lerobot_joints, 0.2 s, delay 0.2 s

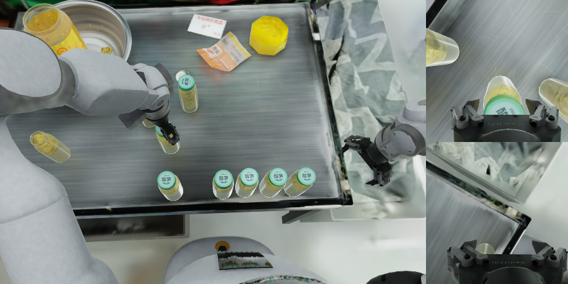R joints 91 47 -155 126 -154 0 41, 303 -341 210, 0 0 -100, -87 -49 0, 93. L joints 128 74 -47 -97 60 -32 -7, 455 176 107, 0 0 -100, 78 62 0, 79. Camera 96 43 1015, 34 -1 -94, -4 -100 0
{"right_j1.pos": 91.0, "right_j2.pos": 47.3, "right_j3.pos": -155.3, "right_j4.pos": 125.7, "right_j5.pos": -153.8, "right_j6.pos": -0.3, "right_j7.pos": 41.1, "right_grip.pos": 92, "left_j1.pos": 128.0, "left_j2.pos": 74.3, "left_j3.pos": -47.2, "left_j4.pos": -97.3, "left_j5.pos": 60.4, "left_j6.pos": -31.7, "left_j7.pos": -7.3, "left_grip.pos": 78}

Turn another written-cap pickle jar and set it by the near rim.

{"right_j1.pos": 91.0, "right_j2.pos": 47.3, "right_j3.pos": -155.3, "right_j4.pos": 125.7, "right_j5.pos": -153.8, "right_j6.pos": -0.3, "right_j7.pos": 41.1, "right_grip.pos": 92, "left_j1.pos": 128.3, "left_j2.pos": 74.5, "left_j3.pos": -47.2, "left_j4.pos": -97.0, "left_j5.pos": 60.3, "left_j6.pos": -31.8, "left_j7.pos": -7.3, "left_grip.pos": 21}
